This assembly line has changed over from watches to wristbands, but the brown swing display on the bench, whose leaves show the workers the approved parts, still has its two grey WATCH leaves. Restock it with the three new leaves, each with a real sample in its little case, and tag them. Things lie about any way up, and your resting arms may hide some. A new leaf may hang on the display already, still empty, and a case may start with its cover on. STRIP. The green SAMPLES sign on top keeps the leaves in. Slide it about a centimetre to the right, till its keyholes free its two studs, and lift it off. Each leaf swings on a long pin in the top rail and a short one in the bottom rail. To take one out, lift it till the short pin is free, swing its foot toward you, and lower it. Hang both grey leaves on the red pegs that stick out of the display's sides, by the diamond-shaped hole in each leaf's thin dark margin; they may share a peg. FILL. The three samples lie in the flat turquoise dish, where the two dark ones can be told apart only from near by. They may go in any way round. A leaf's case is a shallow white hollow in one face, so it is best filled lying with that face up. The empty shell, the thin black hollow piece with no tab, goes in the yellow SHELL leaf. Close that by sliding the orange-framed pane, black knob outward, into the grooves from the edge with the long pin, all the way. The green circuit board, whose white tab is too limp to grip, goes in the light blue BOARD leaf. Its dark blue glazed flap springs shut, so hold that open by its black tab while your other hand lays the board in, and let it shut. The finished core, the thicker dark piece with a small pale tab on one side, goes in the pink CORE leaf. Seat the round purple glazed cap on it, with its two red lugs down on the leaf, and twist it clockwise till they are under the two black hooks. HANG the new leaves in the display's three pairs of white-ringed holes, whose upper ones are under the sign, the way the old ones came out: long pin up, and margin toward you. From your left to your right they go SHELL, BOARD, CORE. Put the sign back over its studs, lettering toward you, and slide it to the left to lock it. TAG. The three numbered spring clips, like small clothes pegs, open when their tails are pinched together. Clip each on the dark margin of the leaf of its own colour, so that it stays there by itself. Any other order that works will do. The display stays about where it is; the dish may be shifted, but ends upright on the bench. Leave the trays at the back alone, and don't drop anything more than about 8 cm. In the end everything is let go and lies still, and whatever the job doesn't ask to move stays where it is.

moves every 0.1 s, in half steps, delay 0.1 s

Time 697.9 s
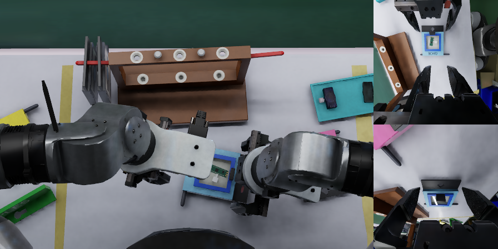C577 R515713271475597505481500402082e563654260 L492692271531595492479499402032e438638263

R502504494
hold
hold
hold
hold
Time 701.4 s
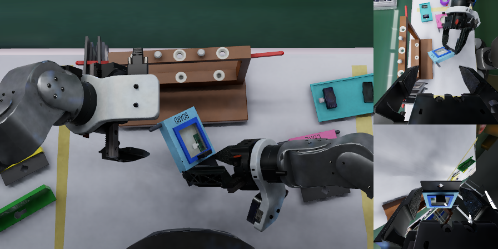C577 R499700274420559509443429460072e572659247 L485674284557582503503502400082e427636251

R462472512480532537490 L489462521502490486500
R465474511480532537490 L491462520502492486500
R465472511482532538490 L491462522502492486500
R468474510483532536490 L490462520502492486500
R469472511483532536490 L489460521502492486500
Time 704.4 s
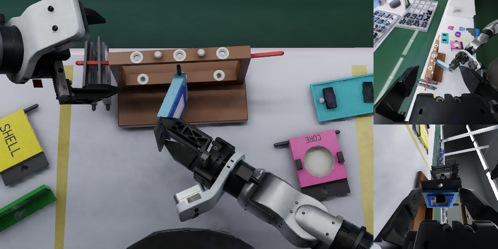C577 R487695284418515555498403522072e563681233 L476654298575564519525499403082e426635250

hold
hold
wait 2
R503496508498500504490
R507494514500498506490
R508494516500498506490
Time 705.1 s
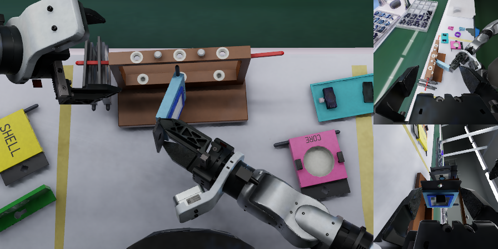C577 R486693284417512554500403523072e563681233 L476653298575564519525499403082e426635250

R509500515
R505500509
R505494509
R504486510
R504480510
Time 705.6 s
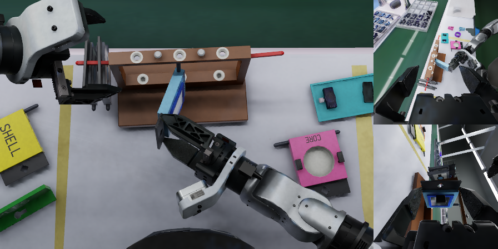C577 R487693286416511553501403523072e563681234 L476653298575564519525499403082e426635250

R504476510
R505484509
R503486508
R502490505
R500490504
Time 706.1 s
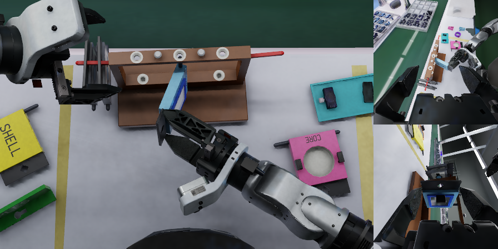C577 R488691286417513554501403524072e564680235 L476653298575564519525499403082e426635249

R500490504
R500490504
R500492504
R500492504
hold
R500504500
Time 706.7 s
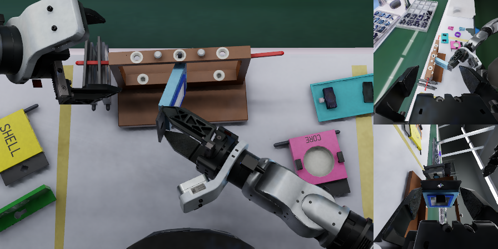C577 R488689287417511554502402522072e564680235 L476653298575564519525499403082e426635249

R501506498
R501506498
R501504498
R501504498
R501504498
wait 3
R500496500498502499490
R498488499
R498490504509504499490
R499492508521502502490
R497502512533502503490
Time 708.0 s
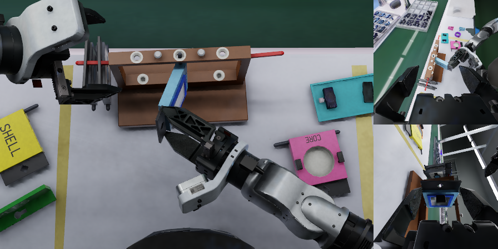C577 R488690287418512556500402521072e564680235 L476653298575564519525499403082e426635249

R496508514540500504490
R497512512534500501490
R498508506520498500490
R498502504509498499490
R497504501
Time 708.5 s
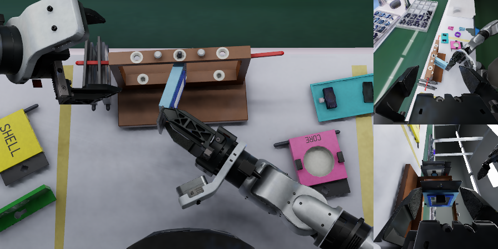C577 R488692289418500557502400502072e562682235 L476653298575564519525499403082e426635249

R497508501
R497512501
R497512501
R497510503
R497512501
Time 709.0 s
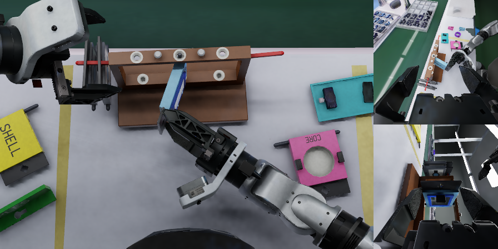C577 R488693289418499557502400501072e561682236 L476653298575564519525499403082e426635249

R497512501
R496508500
R496504500
R496502498
hold
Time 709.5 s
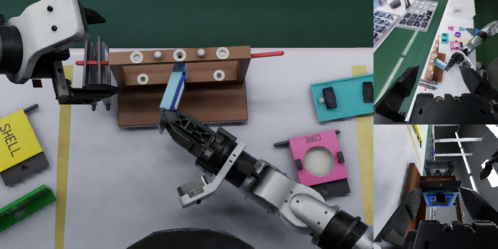C577 R488695290418499557502400501072e561682236 L476653298575564519525499403082e426635249

hold
R498500499500500500514
R498500499500500500512
R498500499500500500510
R503504503
R503504503
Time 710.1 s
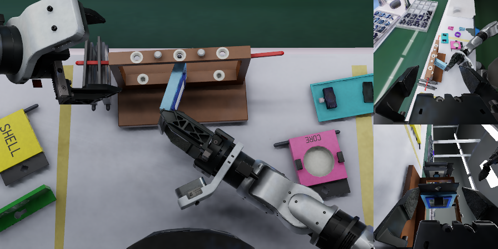C577 R487694289417498556503400500081e561682236 L476653298575564519525499403082e426635249

R503504503
R503504503
R513504495
R523502486
R531500478
R531494478
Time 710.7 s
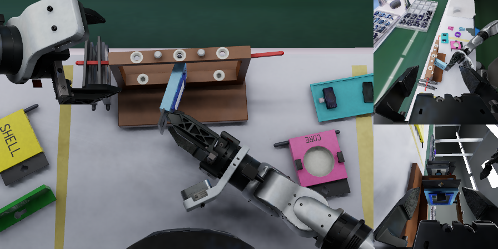C577 R490696287418500557501400501081e563681234 L476653298575564519525499403082e426635249

R536492476498500504500
R541492476495502507500
R553494481484508513500
R565494490474516520500
R566494497469522522500
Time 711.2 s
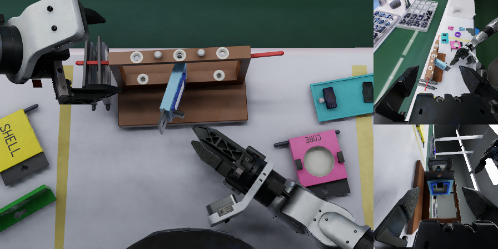C577 R501696283420501560505400508081e569676228 L476653298575564519525499403082e426635249

R561494500467524523500
R555496504467526521500
R554498505465528520500
R551498508466528518500
R549502507465528516500
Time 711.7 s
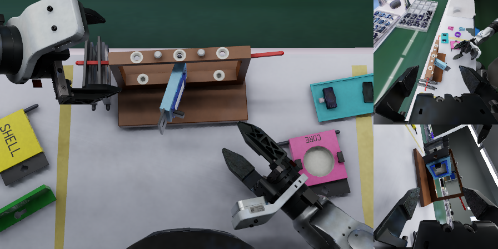C577 R513696283433508574522407530081e574671220 L476653298575564519525499403082e426635249

R544502508467528517500e506486470
R544504508465530516500e503488471
R544502510467530517500
R542504509467528517500
R541506506465528516500
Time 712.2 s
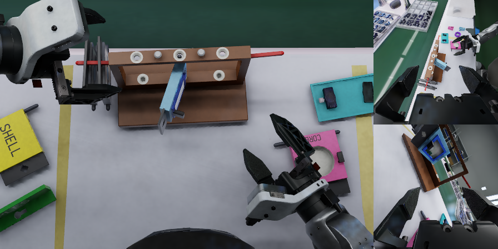C577 R522697285448520583540420545081e575668215 L476653298575564519525499403082e426635249

R541508506465528516500
R539508505465528516500
R539508505465528516500
R537510505464528513500
R537510505464528513500
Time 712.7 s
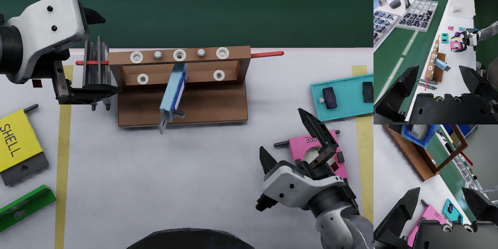C577 R530698286462536585559438552082e576666214 L476653298575564519525499403082e426635249

R537512505463528515500
R536512507465528516500
R534512508465528516500
R534512508466528514500
R534514508463528515500
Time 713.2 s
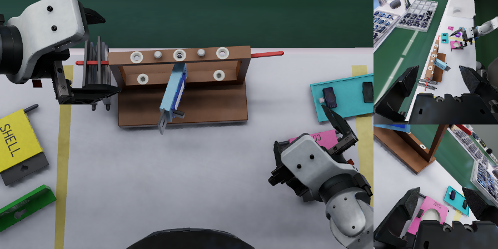C577 R537700289474553580575459552082e575667217 L476653298575564519525499403082e426635249

R536516508463530515500
R537520509463530515500
R540524508462532512500
R540524508462532512500
R540524508462532514500
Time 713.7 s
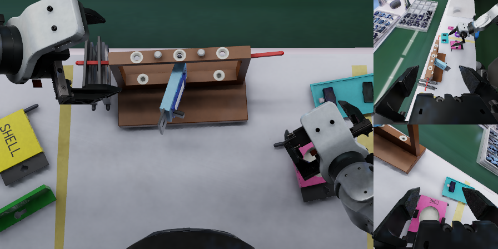C577 R543702292483569570588479542082e573671225 L476653298575564519525499403082e426635249

R540522508462530512500
R536520507467526512500
R531518504472522510500e504482528
R525516502479518509500e512476518
R520510504484514506500
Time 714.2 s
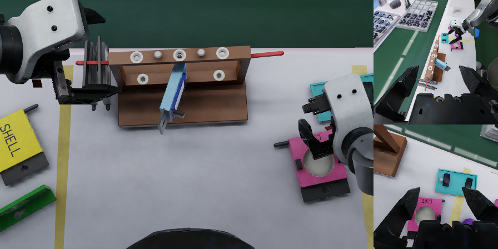C577 R550705294489582556595493529082e572672234 L476653298575564519525499403082e426635249

R513508505488512508500
R515504506489512506500
R517506505488512504500e510476513
R516506504490510504500e511472511
R514504504491510505500
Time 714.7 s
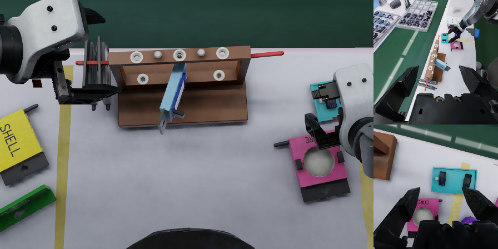C577 R552707296490586550597498523082e573669237 L476653298575564519525499403082e426635249

R505502504496506505500
R505498504
R506496502
R507496503
R507494503
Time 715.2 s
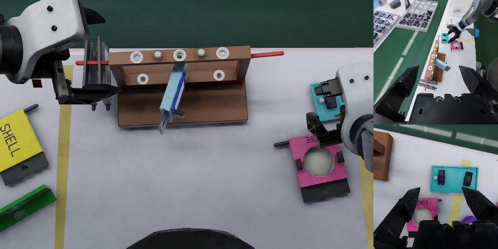C577 R552708296489587548598500521082e573667238 L476653298575564519525499403082e426635249

R505496504
R503496503
hold
hold
hold
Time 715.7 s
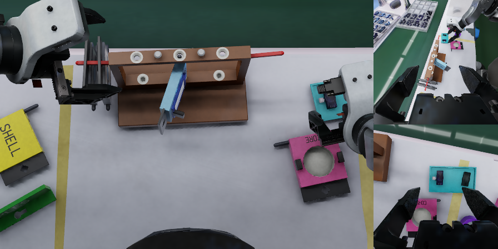C577 R553707296489587549598500520082e573667238 L476653298575564519525499403082e426635249

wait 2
R498506504499502502460
R498514506498504504460
R499520508499504502461
R499522508500502500481
R499518508501500498492
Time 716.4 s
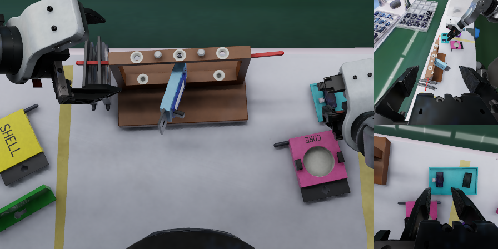C577 R552709297489587549598502518031e573667238 L476653298575564519525499403082e426635249

R498512504
R498512504
R498512504e500496504
R498516506e500496506
R498514506
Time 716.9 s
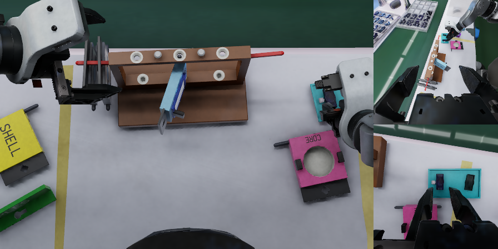C577 R552711299489586549598502518030e572668239 L476653298575564519525499403082e426635249

R498510504
R500506500
R500504500
hold
R500504500
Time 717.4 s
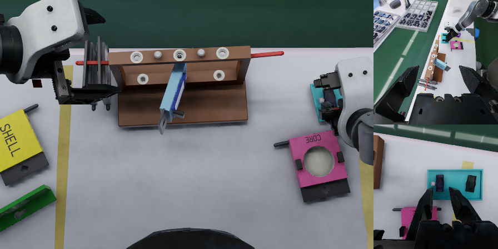C577 R552712299489586549598502518030e572667239 L476653298575564519525499403082e426635249

hold
hold
hold
hold
R498500499500500500495
R498500499500500500495
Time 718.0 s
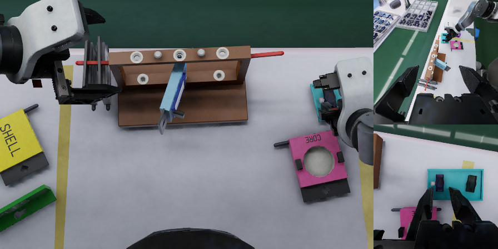C577 R552712299490587549598501518028e572668239 L476653298575564519525499403082e426635249

R498500499499500502492
R498500499499500502492
R500500500500500500492
R502500501500500500492
R500500500500500500493
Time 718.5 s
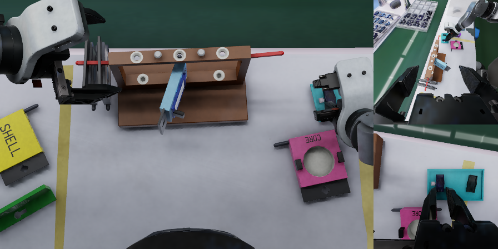C577 R552712299490587549598502518014e572668239 L476653298575564519525499403082e426635249

R500500500500500500494
R501500498500500500495
R500500500500500500495
R502500501500500500506
R503500499
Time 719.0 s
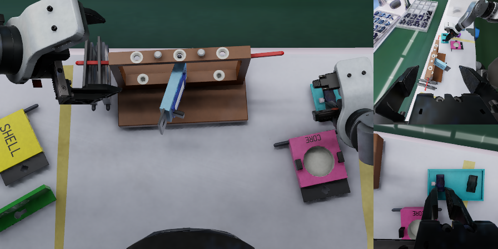C577 R552712299489587549598502518013e572667239 L476653298575564519525499403082e426635249

hold
hold
R500468496500498500504
R498436490498496499500
R487440464498488499500
R476462442497482501500
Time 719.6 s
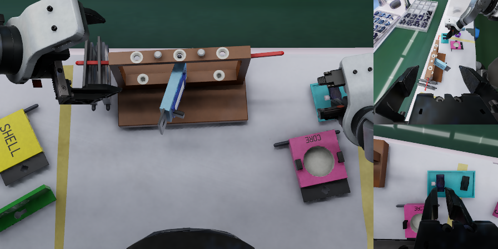C577 R552705298490587549598501520013e574665238 L476653298575564519525499403082e426635249

R474488426499478502500
R473492430501476503500
R475494440504480502500
R481496457506484500500e511486457
R486500466504490500500e508488464
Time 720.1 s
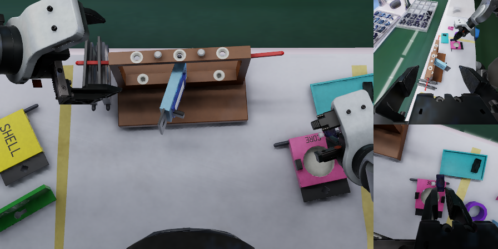C577 R548705282482588545594502533013e577663228 L476653298575564519525499403082e426635249

R491504475504494500500
R490504478
R494504482502498501500
R495504485
R497506486502498501500
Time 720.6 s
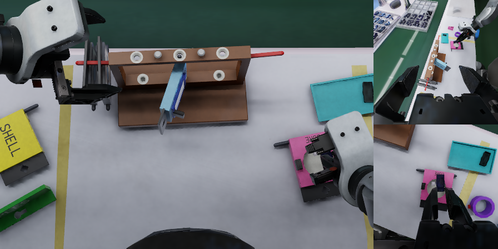C577 R547705277482587546593501536013e578662223 L476653298575564519525499403082e426635249

R495506485
R496506488500498500500
R496504488
R496506488
R498506490
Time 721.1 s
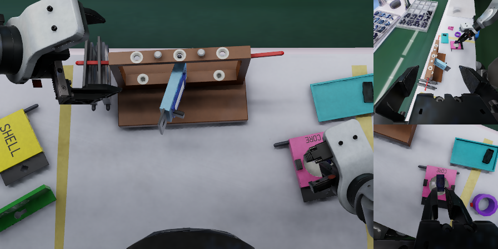C577 R546706275481587546593501537013e578663221 L476653298575564519525499403082e426635249

R498504495
R500504496
R500504496
R500504496
R502504496
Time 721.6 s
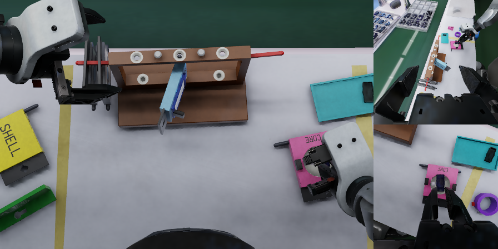C577 R546706274481587546593501538013e578663220 L476653298575564519525499403082e426635249

R501502498
hold
hold
hold
R500508500503498499500
R502514501504500500500
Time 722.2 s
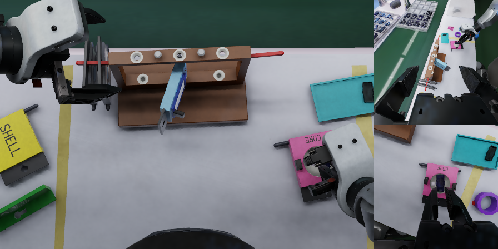C577 R546707274480587546593501537013e578663220 L476653298575564519525499403082e426635249

R504516502
R504514502
R502514501
R501514498
R502516496
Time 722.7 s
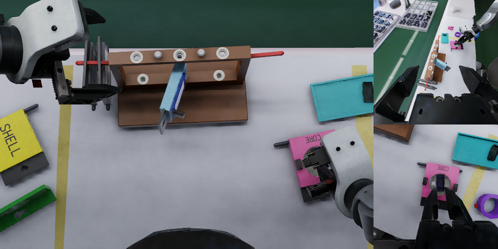C577 R546709275481586548593500538013e577665218 L476653298575564519525499403082e426635249

R503516497
R503516499
R503512499
R503508497
R503504499
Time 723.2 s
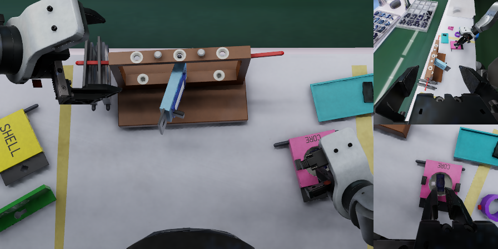C577 R546711275481586548593500538013e576666218 L476653298575564519525499403082e426635249

R503504499
R503504499
hold
hold
hold
